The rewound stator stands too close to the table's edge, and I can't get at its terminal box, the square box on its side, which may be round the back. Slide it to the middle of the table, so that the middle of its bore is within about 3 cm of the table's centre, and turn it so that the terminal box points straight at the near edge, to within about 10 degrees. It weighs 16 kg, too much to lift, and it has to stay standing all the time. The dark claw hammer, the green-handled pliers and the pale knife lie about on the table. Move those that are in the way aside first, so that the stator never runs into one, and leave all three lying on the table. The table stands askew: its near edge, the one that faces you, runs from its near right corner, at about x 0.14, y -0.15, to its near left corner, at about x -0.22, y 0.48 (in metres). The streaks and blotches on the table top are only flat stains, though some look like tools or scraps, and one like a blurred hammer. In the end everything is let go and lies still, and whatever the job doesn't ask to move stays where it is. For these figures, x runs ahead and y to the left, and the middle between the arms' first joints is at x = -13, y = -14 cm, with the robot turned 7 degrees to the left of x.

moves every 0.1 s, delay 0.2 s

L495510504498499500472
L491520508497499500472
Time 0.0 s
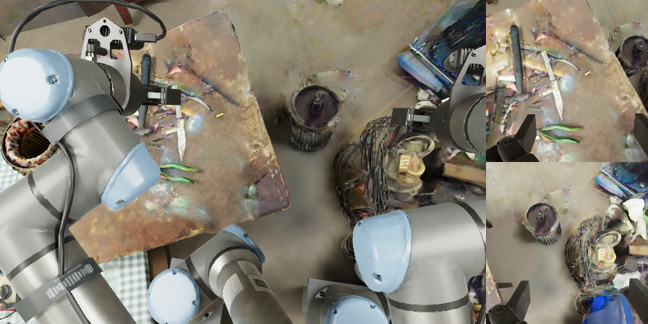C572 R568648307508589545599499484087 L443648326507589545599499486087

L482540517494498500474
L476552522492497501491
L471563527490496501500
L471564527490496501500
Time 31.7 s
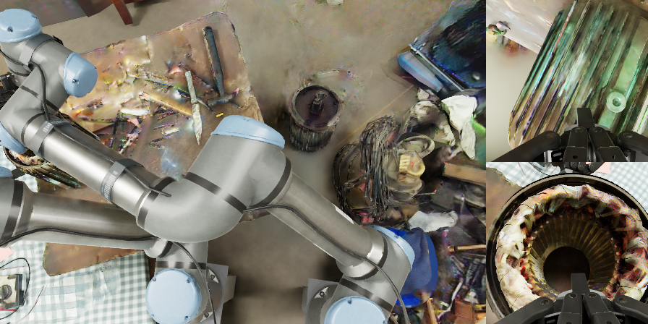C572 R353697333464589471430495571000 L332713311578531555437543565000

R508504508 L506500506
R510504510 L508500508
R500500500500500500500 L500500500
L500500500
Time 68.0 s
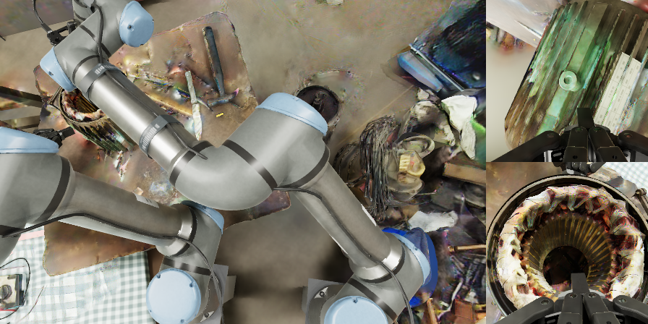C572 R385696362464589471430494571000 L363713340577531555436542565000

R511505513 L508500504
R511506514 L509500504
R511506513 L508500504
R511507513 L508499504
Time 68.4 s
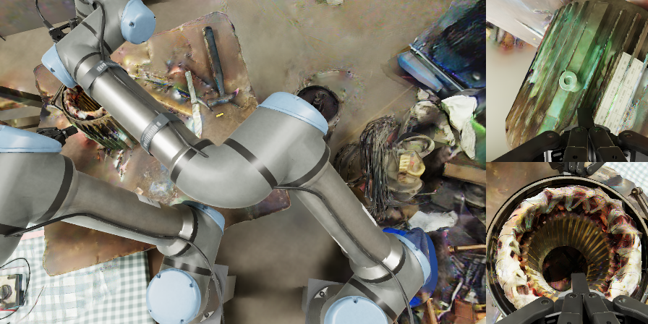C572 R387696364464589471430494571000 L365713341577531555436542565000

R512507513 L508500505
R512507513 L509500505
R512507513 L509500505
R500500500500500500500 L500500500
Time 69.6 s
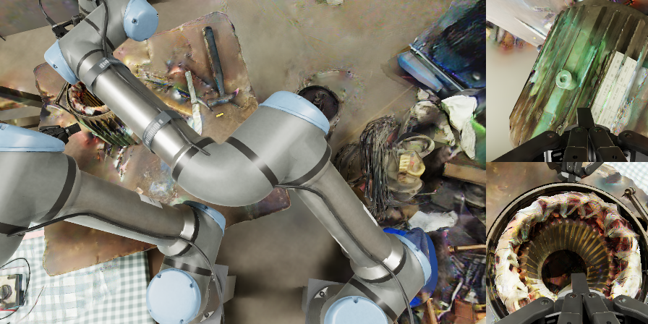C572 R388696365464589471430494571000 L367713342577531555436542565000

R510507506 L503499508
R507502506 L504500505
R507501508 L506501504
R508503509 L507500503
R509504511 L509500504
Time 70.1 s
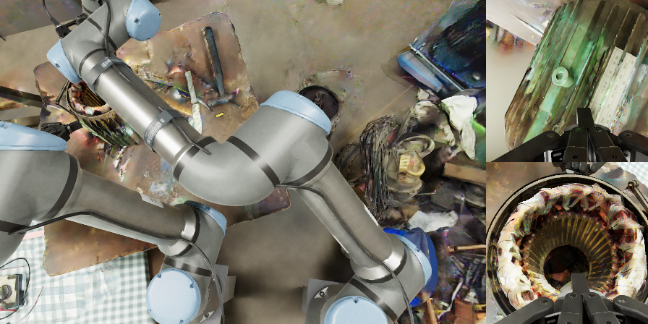C572 R390696366464589471430495571000 L368713344577531555436542565000

R510505512 L510499505
R510505512 L510499505
R500500500500500500500 L500500500
L500500500
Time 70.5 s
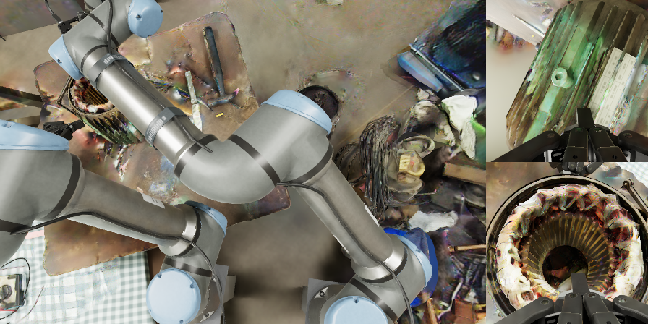C572 R391696367464589471430495571000 L369713344577531555436542565000

R495500494 L490500495
R496500495 L495500497
R497500497 L496500498
R504502503 L501500502
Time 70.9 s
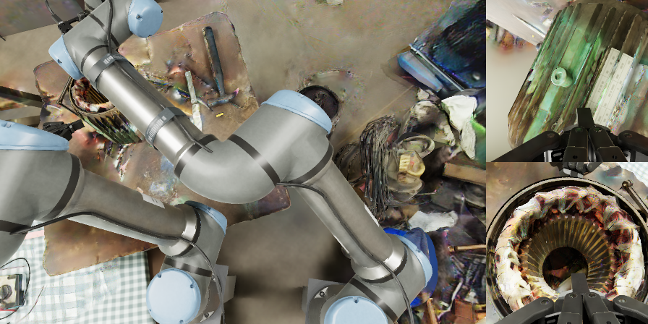C572 R390696367464589471430495571000 L368713344577531555436542565000

R508504506 L503500505500501499500
R509505506 L505500506
R505501505 L505501505
R506501507 L506501503
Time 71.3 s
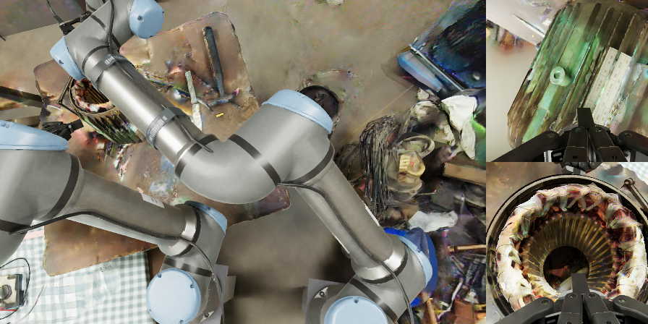C572 R392697367464589471430495571000 L369713345578531555437543565000

R508501509 L507500503
R509504510 L507499504
R510505511 L508499504
R510505512 L509499505
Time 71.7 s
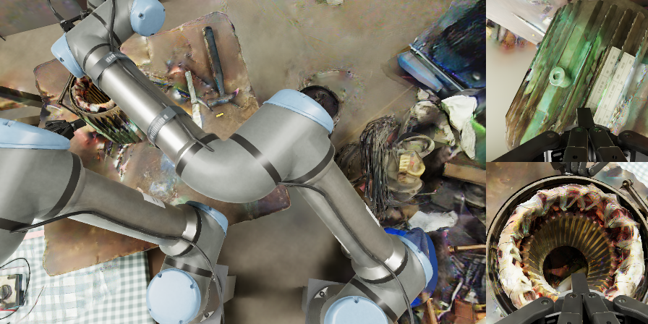C572 R392696368463588471430494571000 L370713346578531555437542565000

R500500500500500500500 L500500500
R500500500 L500500500
R496501494 L500500500
R496499496 L496499498
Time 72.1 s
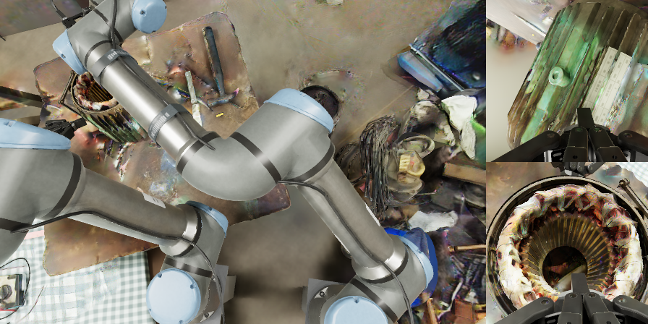C572 R393696369464588471430495571000 L371713346578531555437543565000

R497500497 L496499498
R504503503500501499500 L501499502
R508505507500502498500 L503499505500499501500
R509505508 L504499505
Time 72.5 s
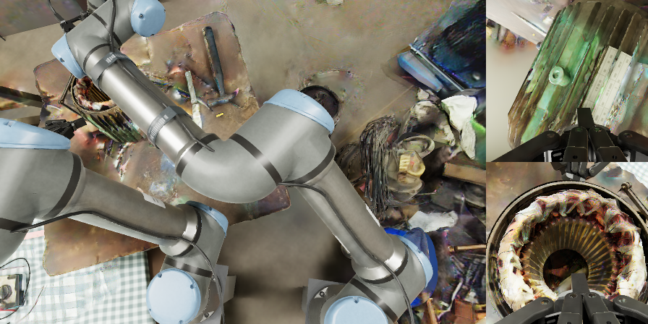C572 R392696368463589471430494571000 L370713346578531555437543565000

R507504507 L505499504
R507504508 L506499503
R508504510 L508499504
R509504510 L509499505
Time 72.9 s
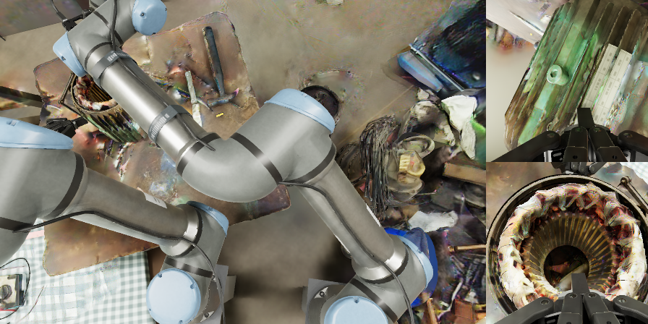C572 R393696369464589471430495572000 L371713347577532555436542565000

R509505510 L509499505
R510505510 L510499505
R510506510 L511499505
R500500500500500500500 L500500500
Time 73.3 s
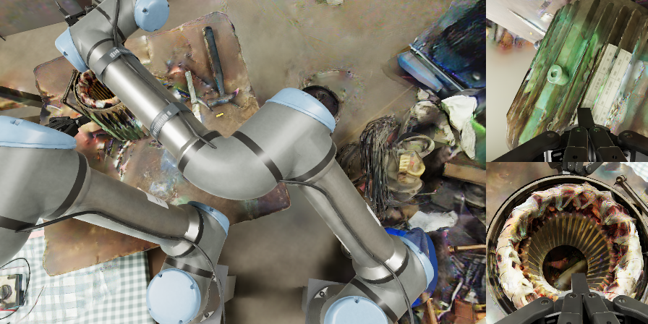C572 R395696371464589471430495572000 L373713348577532556436542565000

R500500500 L500500500
R496501493 L491500495
R497500497 L493500497
R498500497 L496501498
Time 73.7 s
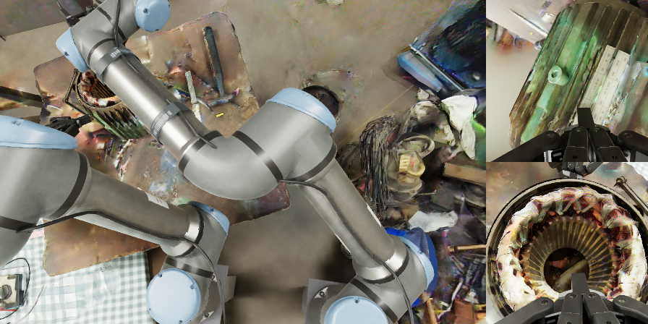C572 R395696371464589471430495572000 L373713348577532555436542565000

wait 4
R503501503 L502500503
R507504506500501499500 L503500506500501499500
R508504506 L505500507
R507504505 L504500505
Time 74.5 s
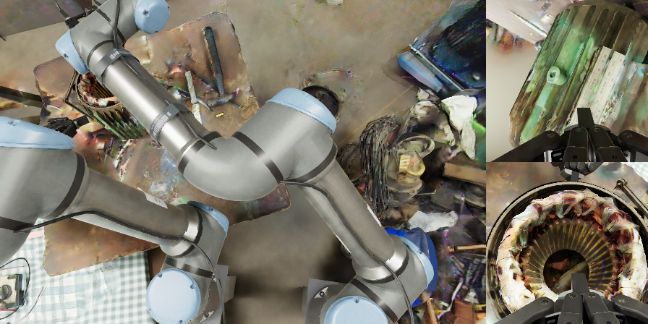C572 R395696370464589472430494572000 L372713348577531555436542565000

R505503504 L505500504
R507502506 L505500504
R508503507 L506499504
R510504508 L507499505
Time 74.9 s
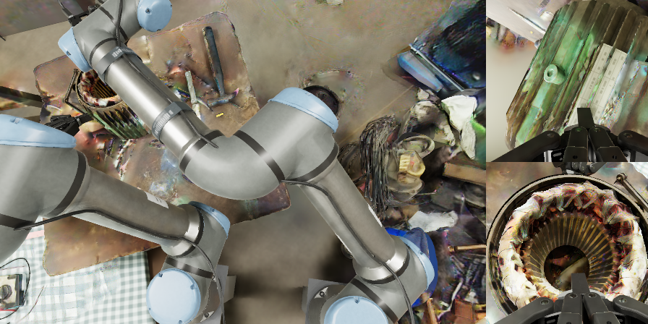C572 R396696371464589472431495572000 L374713350578531555437543565000

R511505509 L508499506
R500500500500500500500 L500500500
R500500500 L500500500
R494501495 L492499494
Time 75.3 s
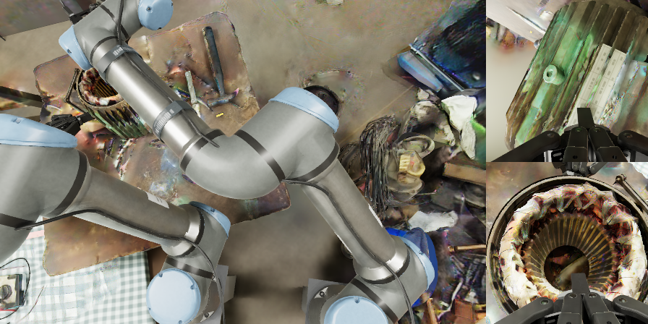C572 R397696373464589472431494572000 L375713351578531555437542565000

R495499497 L495500496
R497500497 L497500497
R503502503 L503499501
R507505507500500499500 L506498502
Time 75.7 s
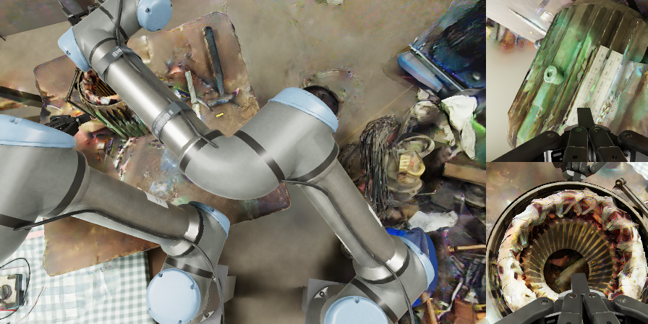C572 R396696371464589472431494572000 L373713349578531555437542565000

R508505508 L507498504
R506505506 L506498504
R506504505 L505499504
R508504507 L506499504
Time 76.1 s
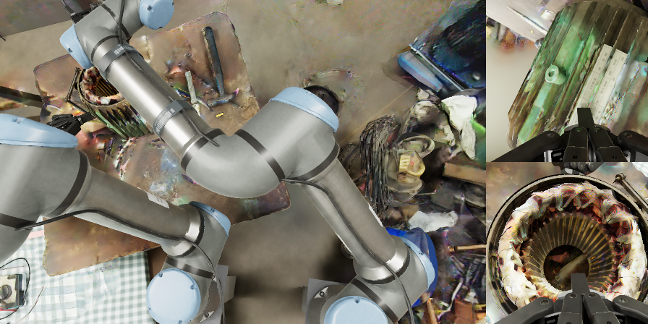C572 R397696373464589472430494572000 L375713350578531555437543565000

R510504508 L506499505
R512504510 L508499506
R500500500500500500500 L500500500
R500500500
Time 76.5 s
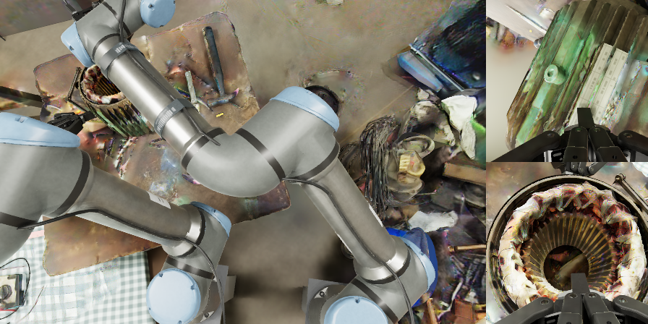C572 R398696373464589472430495571000 L376713351578531555437543565000

R493501494 L493499495
R494499496 L496500496
R501503501 L499499498
R508505507500501499500 L505499502
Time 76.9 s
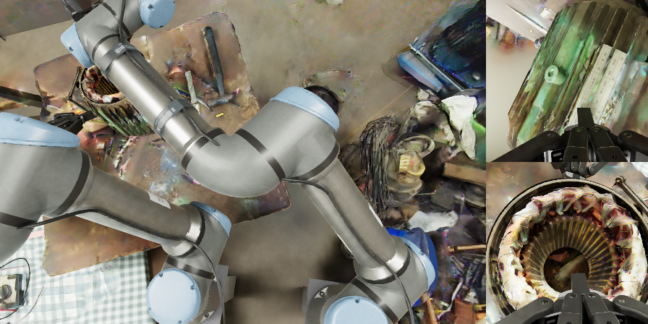C572 R397696372464589472430494571000 L375713350578531555437542565000

R509505507 L505499504
R506504505 L504498504
R506504505 L504499504
R507504507 L505499504
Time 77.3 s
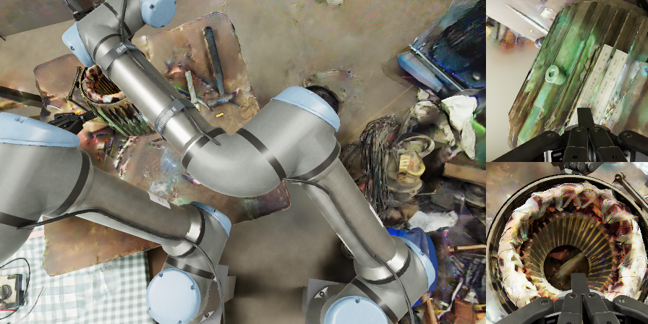C572 R398696374464589472431494572000 L376713351578531555437543565000

R508504507 L505499504
R509504507 L506499504
R500500500500500500500 L500500500
L500500500
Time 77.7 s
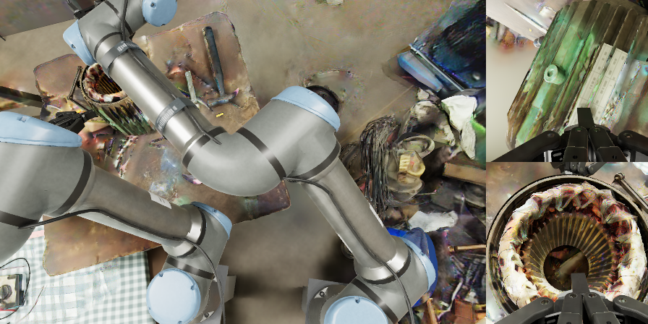C572 R399696374464589472430494571000 L376713352578531555437543565000

R495500496 L494500495
R496500496 L495500496
R497500497 L497500497
hold
